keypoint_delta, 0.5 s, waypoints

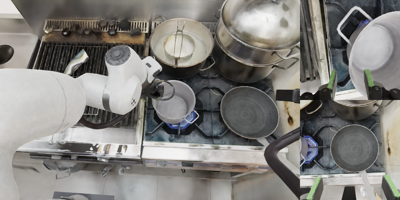R 371 517 252, 3 88 47, 100 1 -7, 86. L -22 766 375, 22 97 11, 97 -21 -7, 43. Camera 928, -3 90 43, 100 3 0

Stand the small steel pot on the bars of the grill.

L511540509503499503494501503
